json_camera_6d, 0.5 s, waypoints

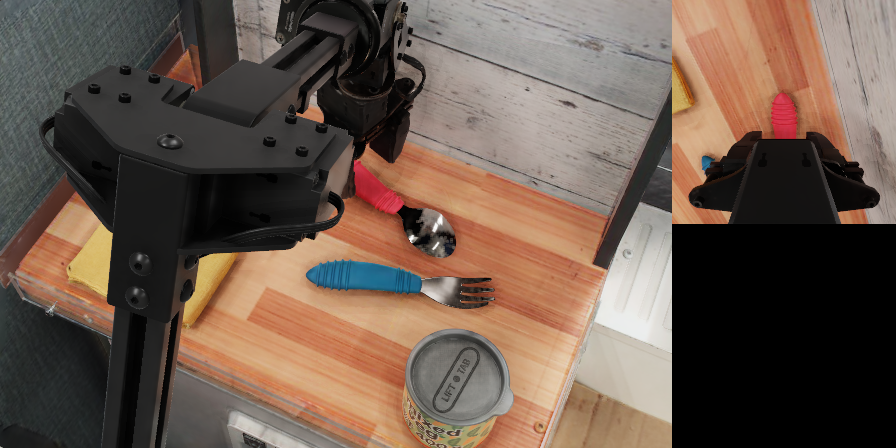R 20 -47 713, -1 54 84, 71 -59 38, 39. Camera 609, 0 -54 -84
{"arm": {"position": [0.020, -0.047, 0.713], "rotation": [-0.702, -0.602, 0.379, 0.712, -0.588, 0.384], "gripper": 0.039}}

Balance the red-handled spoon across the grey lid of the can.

{"arm": {"position": [0.021, -0.033, 0.734], "rotation": [-0.710, -0.593, 0.380, 0.704, -0.586, 0.402], "gripper": 0.038}}
